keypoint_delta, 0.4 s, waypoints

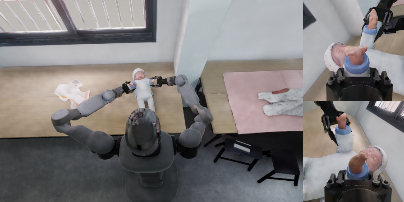R -38 1224 816, -87 41 26, 8 -39 92, 53. L -178 1216 779, 56 50 66, 50 43 -75, 62. Camera 1406, -2 89 45, 100 2 0

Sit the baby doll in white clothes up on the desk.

R519490484500466556492483475 L509475494483480531539495468
